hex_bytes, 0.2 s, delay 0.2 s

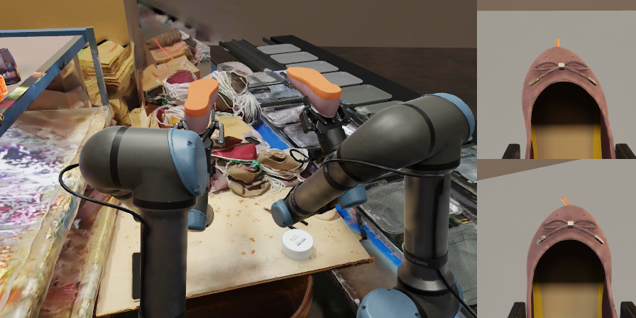R 224 406 965, -27 -62 74, -94 0 -34, 70. L -106 425 907, 3 -63 78, -100 0 4, 70. Camera 910, 0 54 84, 100 0 0

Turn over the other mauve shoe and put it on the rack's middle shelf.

7FB7FE8088027F6256A8C8008008007FA808DB7AB0
